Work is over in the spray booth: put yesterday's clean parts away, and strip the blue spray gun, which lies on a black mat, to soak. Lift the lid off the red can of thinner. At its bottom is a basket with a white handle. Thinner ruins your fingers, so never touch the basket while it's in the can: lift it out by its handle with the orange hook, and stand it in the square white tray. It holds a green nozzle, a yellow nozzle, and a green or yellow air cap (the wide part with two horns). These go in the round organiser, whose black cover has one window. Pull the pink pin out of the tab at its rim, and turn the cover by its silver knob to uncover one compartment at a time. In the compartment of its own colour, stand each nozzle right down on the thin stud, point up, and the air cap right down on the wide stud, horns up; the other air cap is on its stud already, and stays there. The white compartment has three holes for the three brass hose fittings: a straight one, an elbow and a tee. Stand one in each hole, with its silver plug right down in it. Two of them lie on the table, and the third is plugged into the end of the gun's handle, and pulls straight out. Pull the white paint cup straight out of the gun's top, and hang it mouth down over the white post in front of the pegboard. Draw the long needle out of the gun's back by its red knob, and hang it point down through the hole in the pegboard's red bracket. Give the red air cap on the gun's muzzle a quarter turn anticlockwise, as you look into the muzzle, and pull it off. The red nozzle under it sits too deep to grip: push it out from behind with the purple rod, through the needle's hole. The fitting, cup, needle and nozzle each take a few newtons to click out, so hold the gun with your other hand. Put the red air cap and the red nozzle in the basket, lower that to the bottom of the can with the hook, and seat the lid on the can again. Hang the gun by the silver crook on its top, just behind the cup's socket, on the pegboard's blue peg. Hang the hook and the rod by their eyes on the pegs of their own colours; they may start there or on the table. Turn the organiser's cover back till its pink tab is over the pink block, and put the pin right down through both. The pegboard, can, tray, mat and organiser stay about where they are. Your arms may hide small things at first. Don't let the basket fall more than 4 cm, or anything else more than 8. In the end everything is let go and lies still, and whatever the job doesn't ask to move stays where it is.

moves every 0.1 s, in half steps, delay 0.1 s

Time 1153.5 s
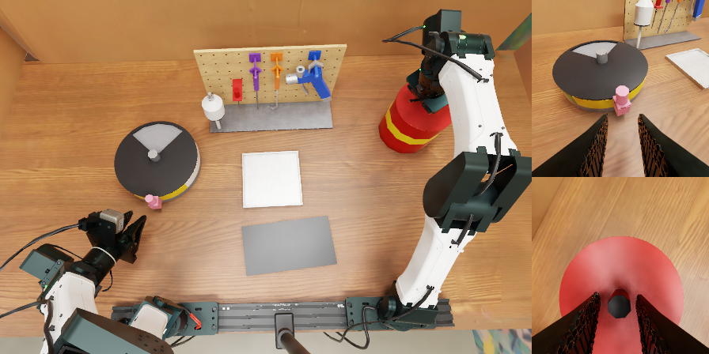C570 R599661355539590520545500411039 L422676290531546583594496467033

R470450492503500496500
R475466496
R486472503505502497500
R494474506507502496500
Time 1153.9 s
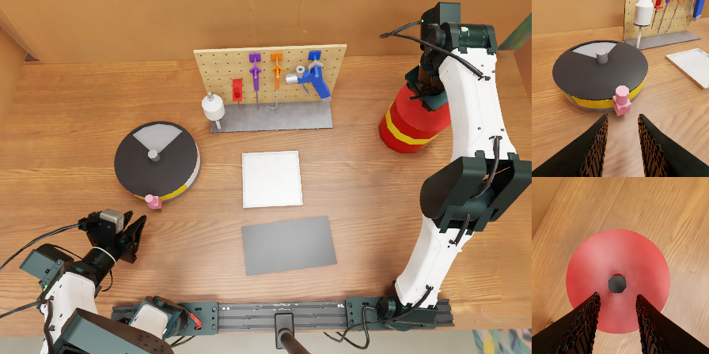C570 R596656353539590518546498411039 L422676290531546583594496467033

R497476506507502496500
R497482506505502497500
R496482505505502497500
R497484504
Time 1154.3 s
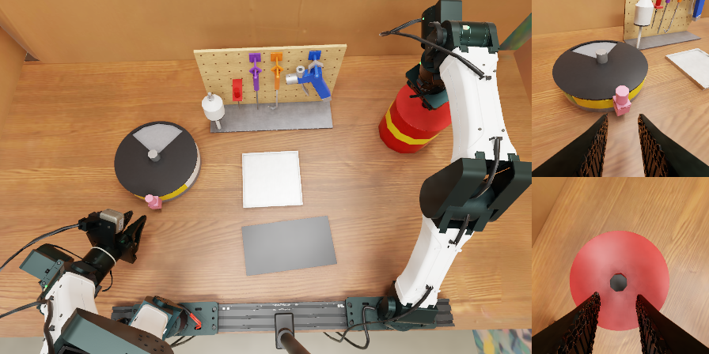C570 R596655354539590519545499411039 L422676290531546583594496467033

R497492502
R498494501
hold
hold
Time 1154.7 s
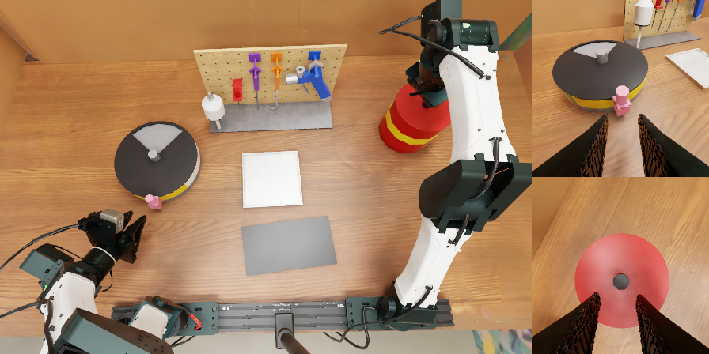C570 R595653354540589520545500411039 L422676290531546583594496467033

hold
hold
hold
hold
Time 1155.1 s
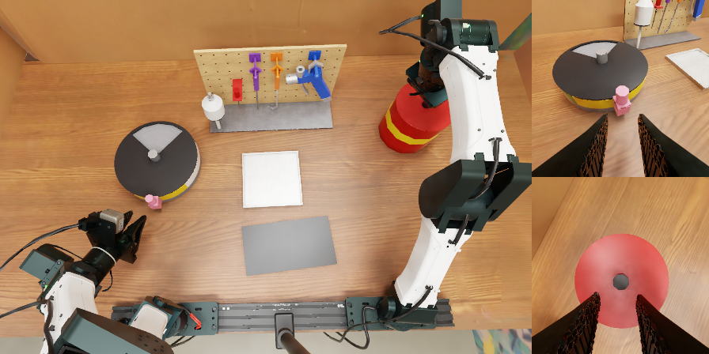C570 R595653354540589520545500411039 L422676290531546583594496467033

hold
hold
hold
hold
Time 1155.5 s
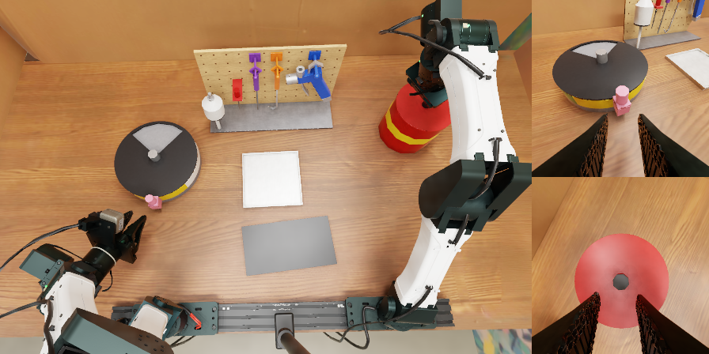C570 R595653354540589520545500411039 L422676290531546583594496467033

hold
hold
hold
